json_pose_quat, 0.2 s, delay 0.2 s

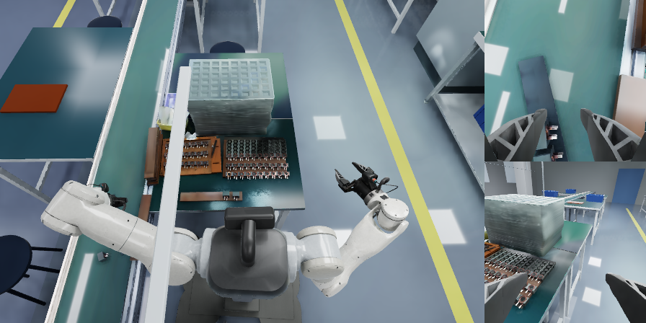R 352 -412 284, 90 35 -27, 37 -93 3, 82. L 292 571 87, 34 8 -94, 20 -98 -1, 36. Camera -142 31 1204, 50 -3 -86, -2 -100 2
{"right": {"position": [0.352, -0.412, 0.284], "rotation": [0.101, -0.781, -0.158, -0.595], "gripper": 0.082}, "left": {"position": [0.292, 0.571, 0.087], "rotation": [0.023, -0.979, -0.100, -0.176], "gripper": 0.036}}

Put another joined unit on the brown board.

{"left": {"position": [0.253, 0.600, 0.075], "rotation": [0.030, -0.969, -0.175, -0.169], "gripper": 0.037}}
